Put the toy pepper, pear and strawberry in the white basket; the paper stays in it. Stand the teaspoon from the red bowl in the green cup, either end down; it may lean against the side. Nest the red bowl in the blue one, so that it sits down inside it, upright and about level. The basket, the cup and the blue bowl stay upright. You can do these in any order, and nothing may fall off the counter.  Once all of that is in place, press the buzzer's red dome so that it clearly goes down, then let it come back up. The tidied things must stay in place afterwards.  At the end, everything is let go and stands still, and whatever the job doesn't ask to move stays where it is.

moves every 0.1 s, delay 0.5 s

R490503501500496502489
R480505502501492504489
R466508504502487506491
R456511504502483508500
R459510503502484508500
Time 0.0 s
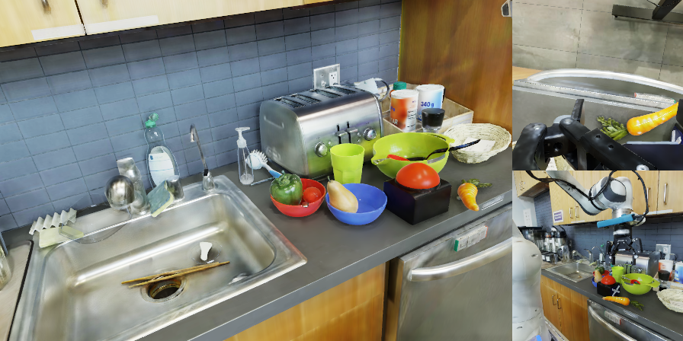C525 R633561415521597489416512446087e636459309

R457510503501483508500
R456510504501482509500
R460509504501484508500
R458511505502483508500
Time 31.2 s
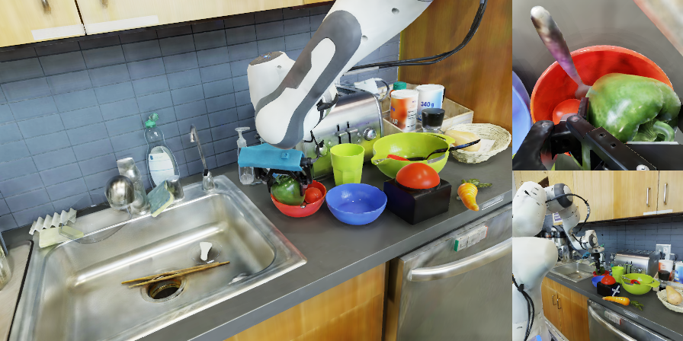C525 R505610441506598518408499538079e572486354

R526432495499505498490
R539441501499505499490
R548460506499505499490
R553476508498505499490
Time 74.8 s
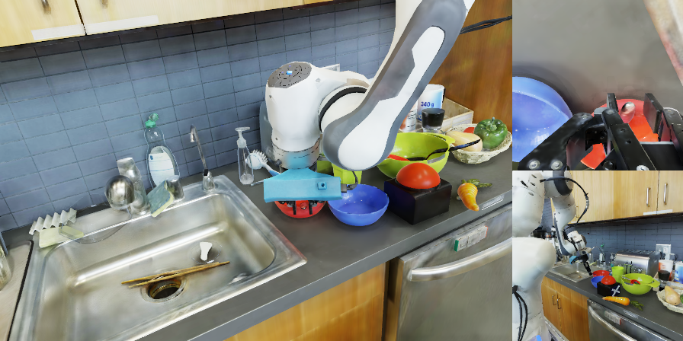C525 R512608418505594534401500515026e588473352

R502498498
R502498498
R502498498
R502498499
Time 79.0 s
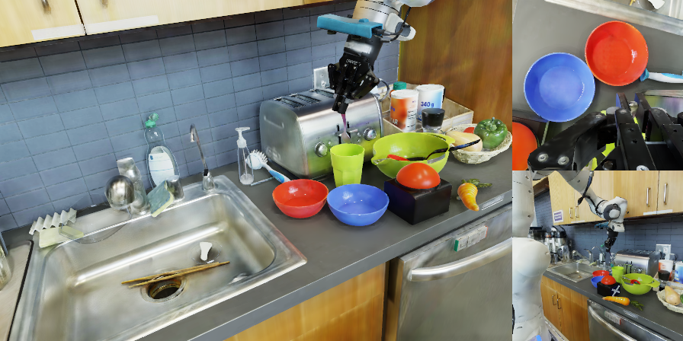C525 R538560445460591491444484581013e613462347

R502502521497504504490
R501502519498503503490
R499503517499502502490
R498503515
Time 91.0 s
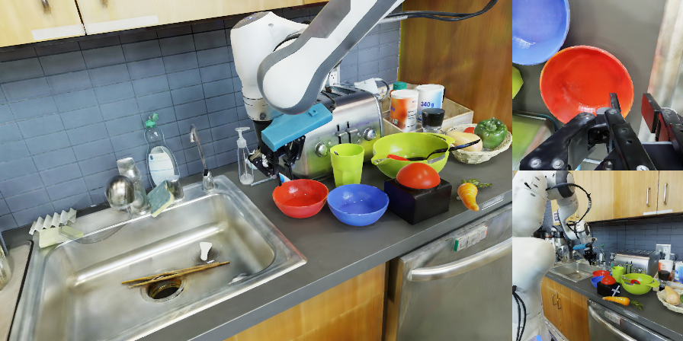C525 R503592426510598518413517454028e586475354

R488508509502499498500
R490506509502499498500
R491505509502499498500
R492504509502499498500
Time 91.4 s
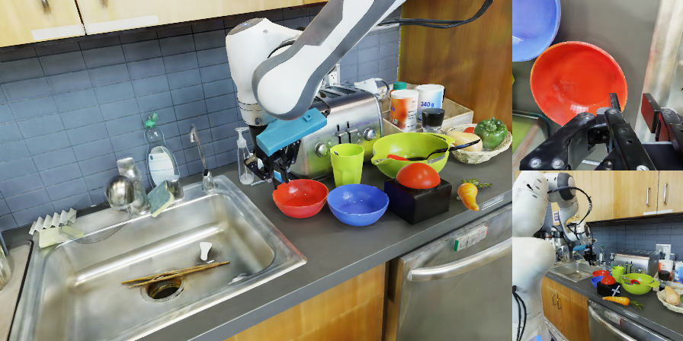C525 R500594426509598518413517453028e584477355

R493504508502499498500
R494504507
R496503505
R499501503
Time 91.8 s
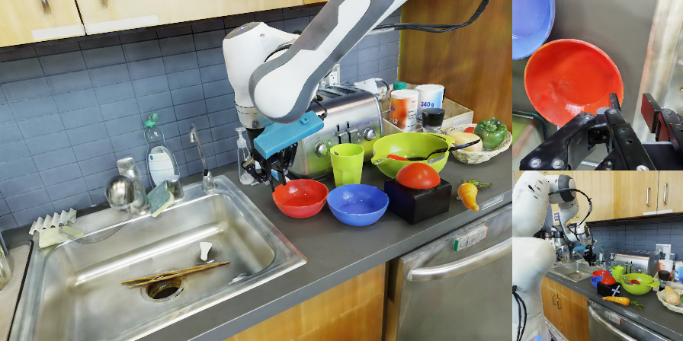C525 R499595426509598518413517453028e582479356

R501499502
R502498501
R502498500
R502499499
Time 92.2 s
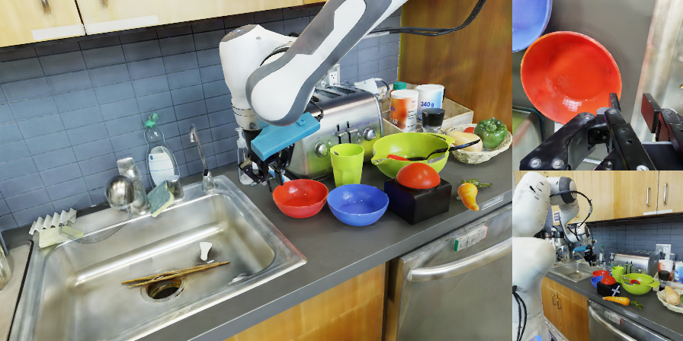C525 R497596428510598519414518452028e581480357

R502499499
R502499498
R502499498
R502499498
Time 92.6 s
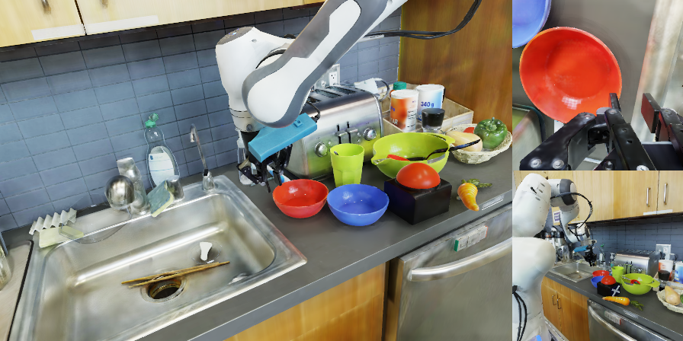C525 R496596429511597519414519452028e580481357

R502499499
R502499499
R502499499
R502499498
R502499498
R502499498
R502499498
R502499499
R501499499
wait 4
R500510502
R502519505
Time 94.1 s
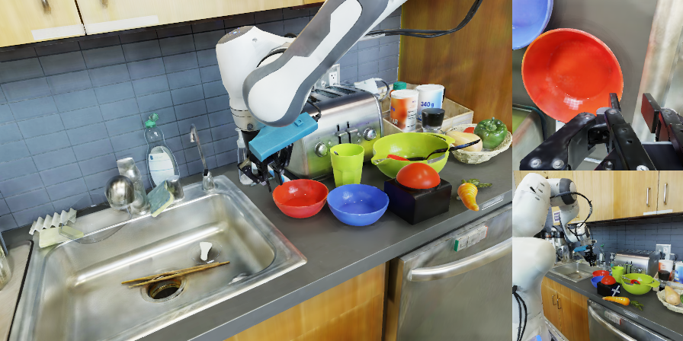C525 R497596428511597520414519453028e581481357

R502527507
R500531509
R498532510
R496525510
R495521509
R494518509
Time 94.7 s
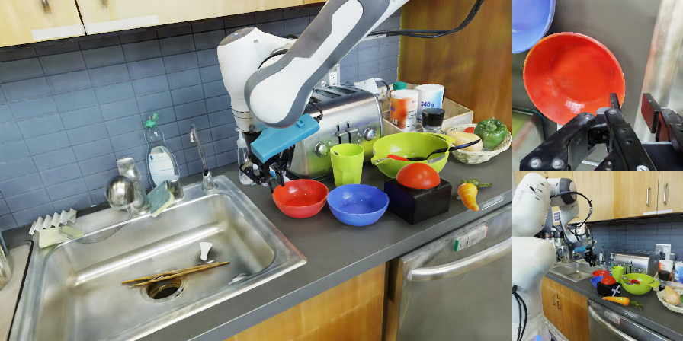C525 R499598428512597519414520453028e580481357

R494516509
R494516509
R494517509
R494517509
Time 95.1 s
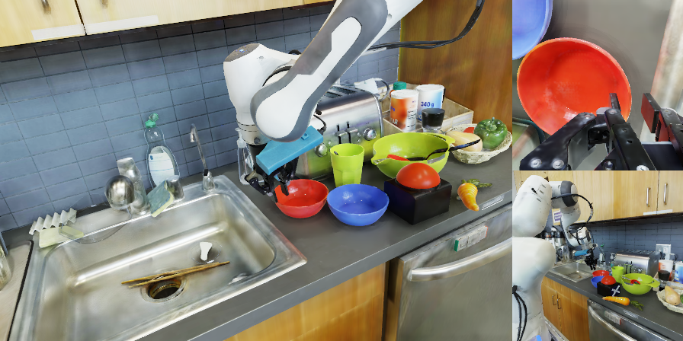C525 R500604429513597519414520452028e579483359

R494517509
R494514509
R494511509
R493508508
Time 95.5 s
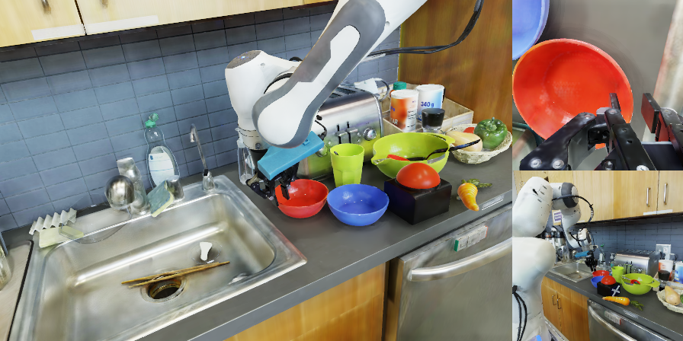C525 R500607429512597519414520452028e578484359

R493507508
R493506507
R494505505
R495503503
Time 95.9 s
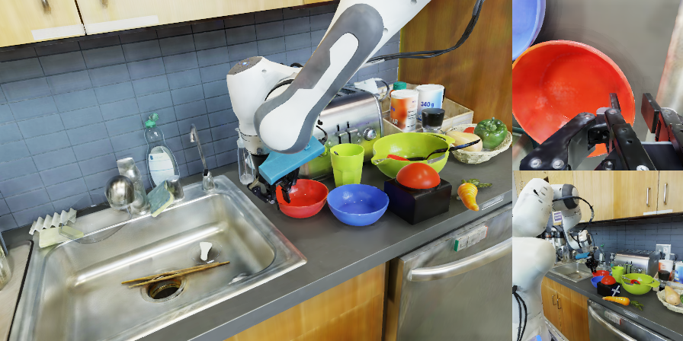C525 R501610430513597519414520452028e577485360

R496501501
R497499500500500501472
R499499499500500500472
R500499499500500500474
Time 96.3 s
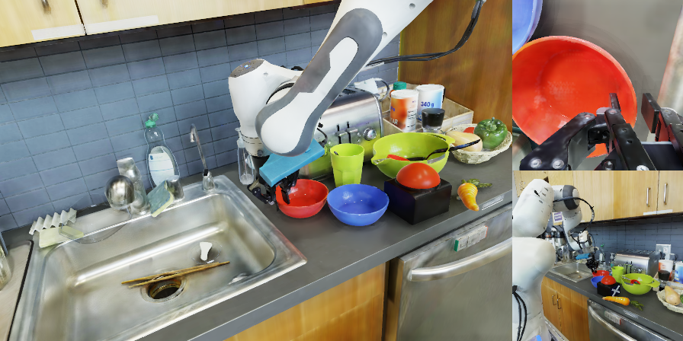C525 R500611431511597520414520452028e577486361

R501499498500500500485
R501499499500500500495
R502499499500500500495
R502499499500500500495
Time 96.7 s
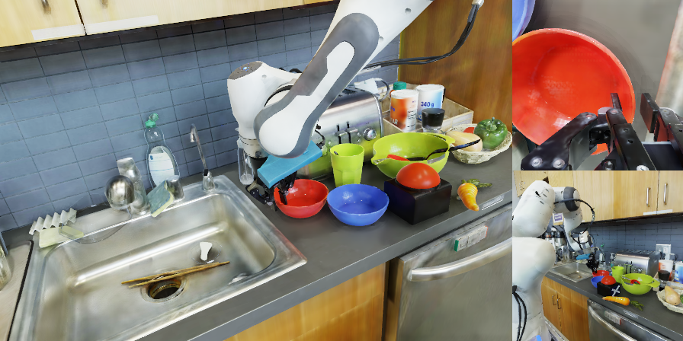C525 R499612432511597520414519453020e576487362

R502499499
R502499499
R502499499
R501499499
R501499499
R501499499
R501499499
R501499499
R501499499
R501499498
R501499499
R501499499
R501499499
R501499499
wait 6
R500487500
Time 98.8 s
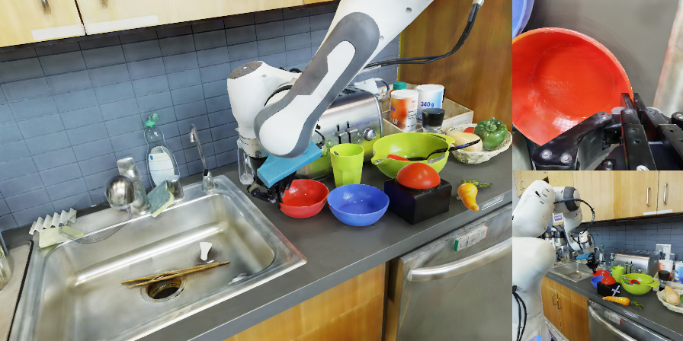C525 R499612432511597520414519452005e576487362

R500472499
R505454496
R511441491
R525453483
R536470476
R544488473497499498495
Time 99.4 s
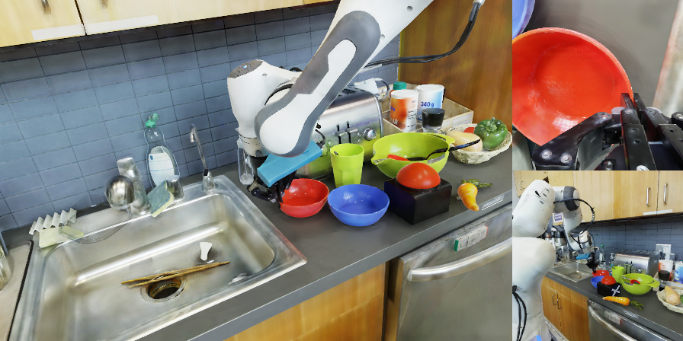C525 R499611432510597520414519453005e577486361

R549499474497499498495
R548502477
R544502481
R533499487
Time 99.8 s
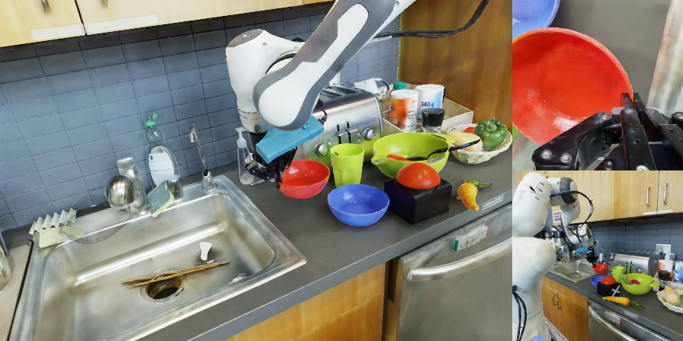C525 R501596431510597522413519454005e582479357

R528498491
R524497494
R522497496
R519497498
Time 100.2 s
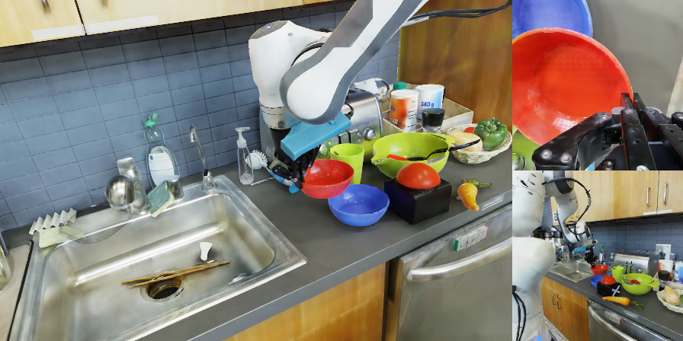C525 R515596423512597519414520454005e591471352

R516497499
R512497500
R510497501
R509497502
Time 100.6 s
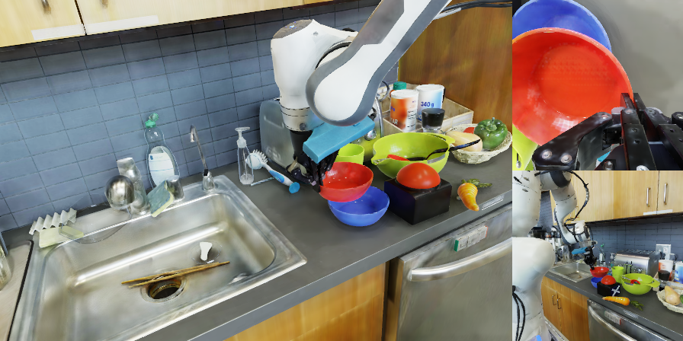C525 R522596420512597519414520454005e595468349

R509497502
R509497503
R506497504
R503497505
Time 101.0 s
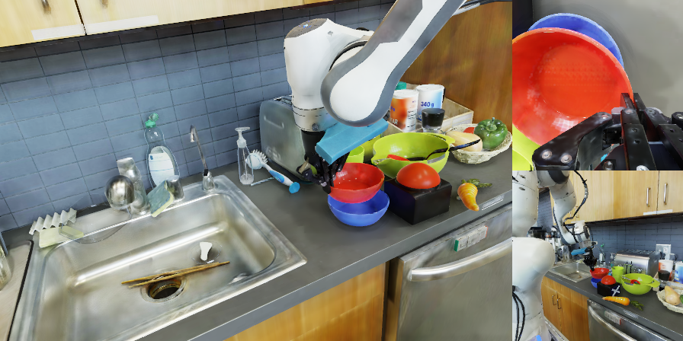C525 R527596418512597519413520454005e599466347

R500496505
R499497506
R499497505
R499498504
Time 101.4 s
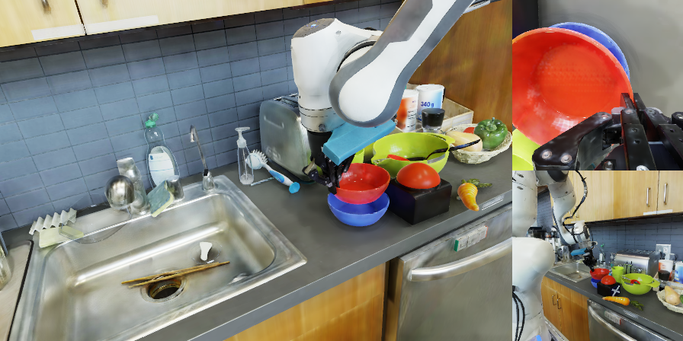C525 R530597417512597519413520454005e600465346

R499499502
R498499501
R498500501
R498500501
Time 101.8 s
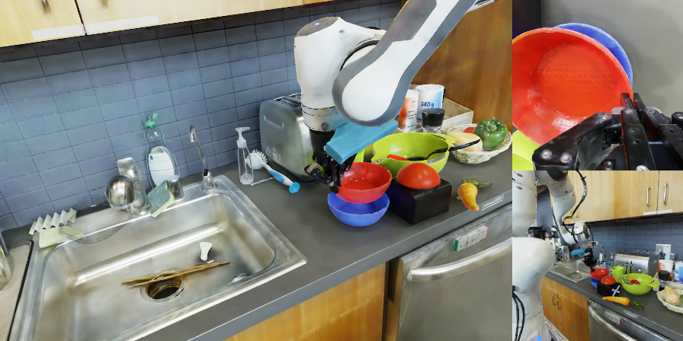C525 R531596418511597520414519453005e601465346

R498500501
R498500501
R498500500
hold
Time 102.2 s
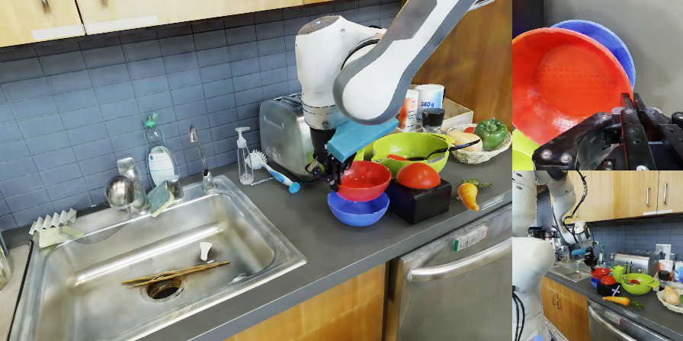C525 R531596418511597520414519452005e601465346

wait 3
R499508500
R499514500
R500520500
R499522501
R500521501
R500516501
R499513501
R499512501
R499512501
R499513501
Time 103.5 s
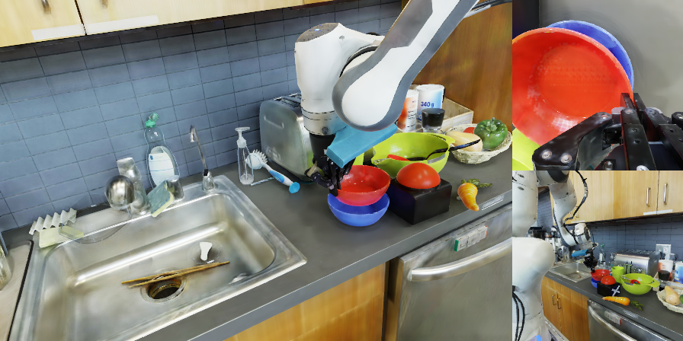C525 R531600418511598519415519452005e599466347

R499513501
R500510501
R500507501
R499505501
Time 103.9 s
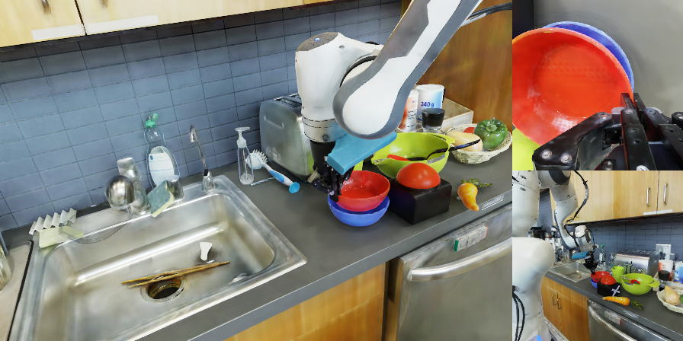C525 R531602418511598519415519451005e598467349

R499504501
R499504501
R499504501
R500503501
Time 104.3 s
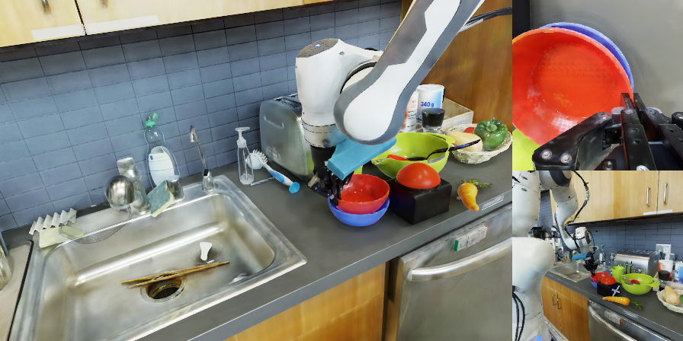C525 R531605418511598519415519451005e597468350

hold
hold
hold
hold
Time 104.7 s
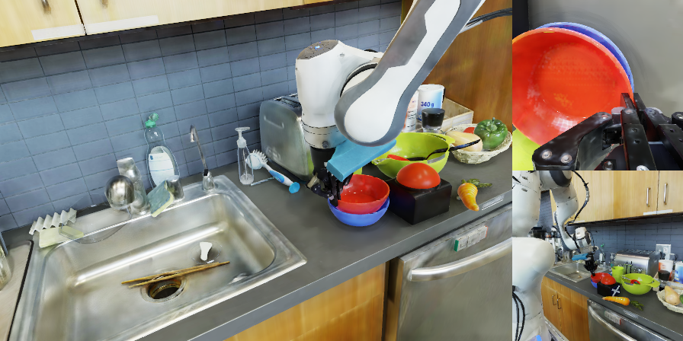C525 R530605418511597519414519452005e596468350

R500499500500500500515
R500499500500500500515
R500499500500500500514
R500499500500500500505
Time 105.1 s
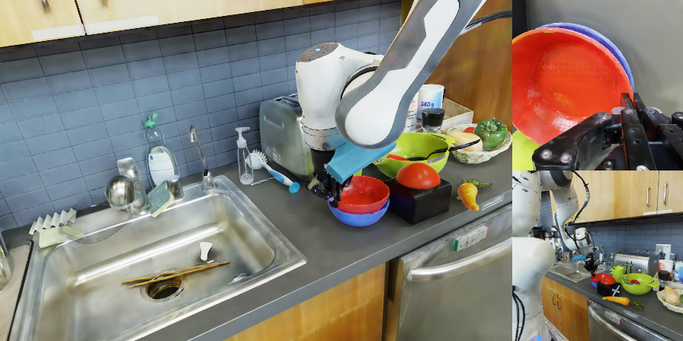C525 R530606418511597520414519453005e596468350

hold
hold
hold
R499486496
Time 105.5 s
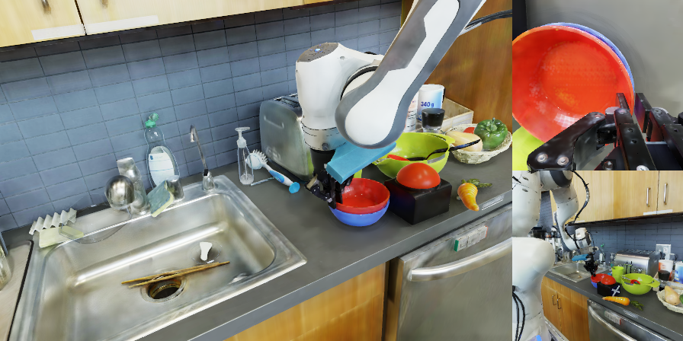C525 R530606418511597520414519453017e596468350

R498473494
R499453494498500501480
R503438494496501501480
R515432496494501502483
R527432499492501503493
R540449501492501503500
R549467502492501503500
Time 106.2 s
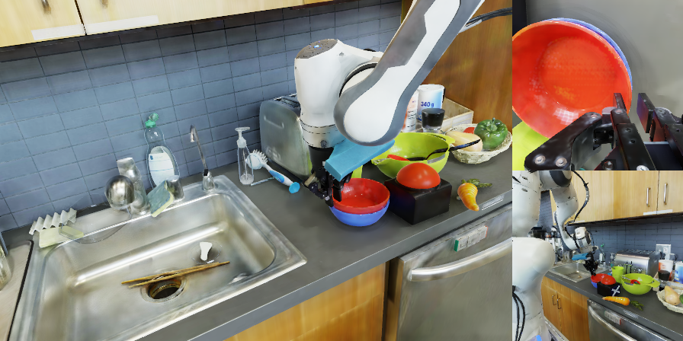C525 R529603419510597521414519453018e597467349

R550483500492500503500
R552494497492500503500
R553499495492500503500
R550500494493500503500
